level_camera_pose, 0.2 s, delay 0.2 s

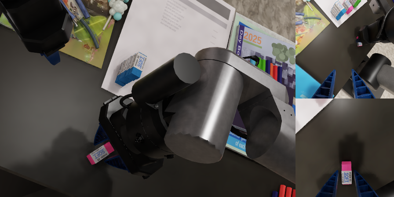R 308 689 155, 0 100 0, 59 0 -81, 28. L 157 533 239, 55 83 -10, 44 -39 -81, 28. Camera 708, 47 83 31, 87 -49 0
R577672289500600500559500419028 L539633310555583490544461419028

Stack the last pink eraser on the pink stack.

R577673289500600499559499419011 L539633310555583490544460419028
